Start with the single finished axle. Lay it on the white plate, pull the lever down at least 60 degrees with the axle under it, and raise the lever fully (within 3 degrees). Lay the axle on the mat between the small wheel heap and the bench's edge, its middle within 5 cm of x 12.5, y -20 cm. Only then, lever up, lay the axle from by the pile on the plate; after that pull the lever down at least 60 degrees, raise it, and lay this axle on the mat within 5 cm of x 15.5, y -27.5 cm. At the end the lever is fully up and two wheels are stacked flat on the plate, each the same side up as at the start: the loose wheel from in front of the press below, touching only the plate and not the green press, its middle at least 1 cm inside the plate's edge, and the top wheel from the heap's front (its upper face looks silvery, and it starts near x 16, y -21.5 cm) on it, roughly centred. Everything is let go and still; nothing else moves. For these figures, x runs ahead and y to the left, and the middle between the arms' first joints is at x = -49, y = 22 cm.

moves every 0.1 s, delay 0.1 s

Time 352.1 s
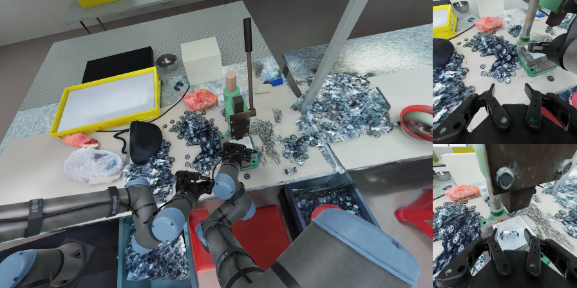C561 R504682351521558579597500475066 L462674311510574566599500484072

R501510506500506500500
R500507504500504500500
R500504502500501500460
R500502501500501500460
R501501500500500500460
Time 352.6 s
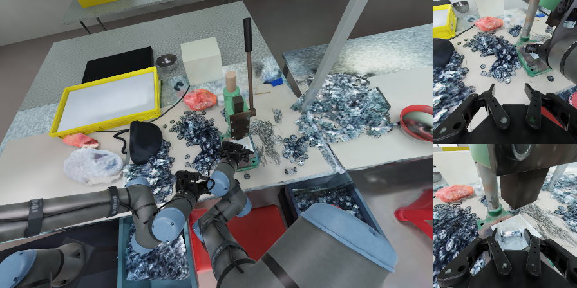C561 R504685353526558577595500468058 L462674311510574566599500484072

R500501500500500500460
R501496497500500500460
R503490494500500500460
R504485492500500500460
R503484493
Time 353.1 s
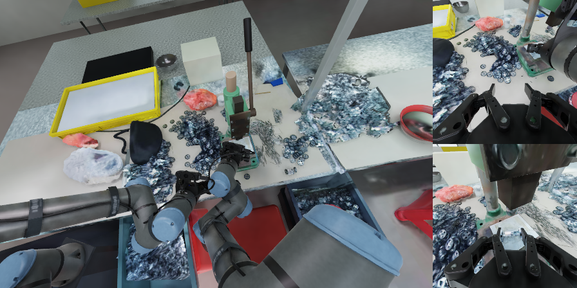C561 R505684352526558577595500468049 L462674311510574566599500484072

R503485493
R503485493
R503484492
R503485493
R503485493
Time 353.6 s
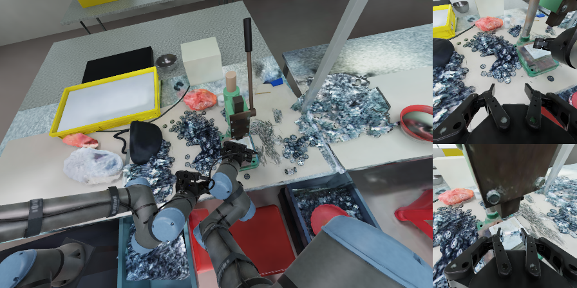C561 R506677349526558577595500468049 L462674311510574566599500484072

R503485493
R501489495
R500495498
hold
hold
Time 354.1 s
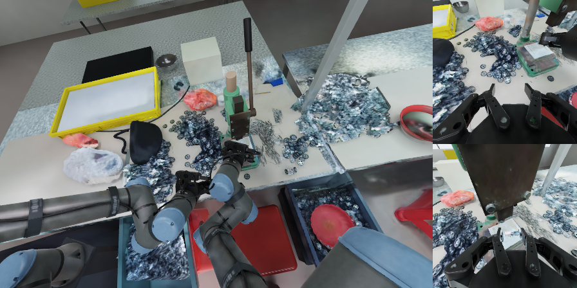C561 R507673347526558577595500468049 L462674311510574566599500484072

R503501501
R513506503497499500490
R529513506495497501490
R546520507492495501490
R558524508492493502490
R568526506492492502490
R575526502493490503490
